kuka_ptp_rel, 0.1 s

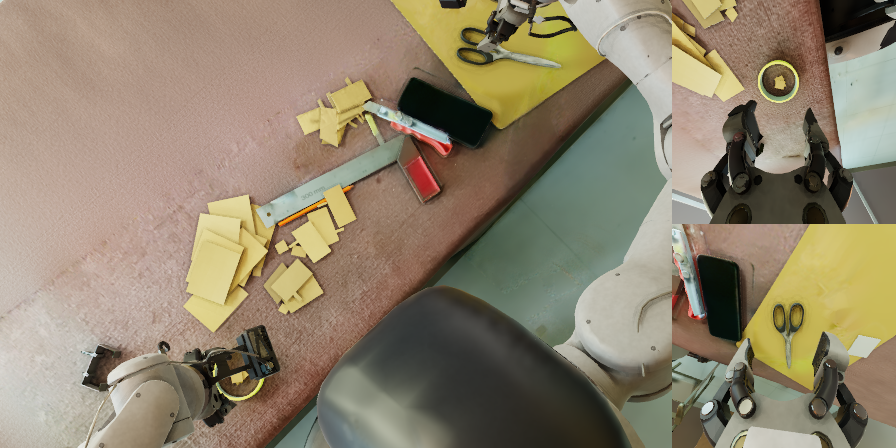R joints -22 -17 34 -69 -11 -40 76, 452 -526 107, 22 15 -96, 58 -82 0, 85. L joints -31 -31 35 -127 19 -40 -52, 278 181 117, -6 -17 -98, -95 30 0, 59. Camera 194 25 1173, 15 -12 -98, -64 -77 0

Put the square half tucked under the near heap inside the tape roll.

R: GRIP(85.8)
L: PTP_REL {A1 -0.04, A2 0.26, A3 -0.15, A4 -0.15, A5 -0.22, A6 0.10, A7 -0.32}
L: GRIP(59.9)
